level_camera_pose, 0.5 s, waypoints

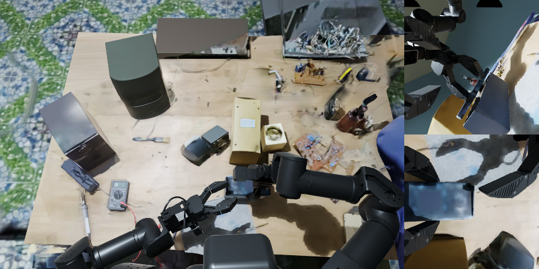R 165 1199 287, -22 97 1, 3 0 100, 83. L 91 1097 242, 91 -9 42, -32 50 81, 77. Camera 1282, -2 92 40, 100 2 0
R541800322478597501503500600083 L523774310591491542468550581077

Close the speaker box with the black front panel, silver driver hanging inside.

R538801322477597501503500600078 L523774310591491542468550581078
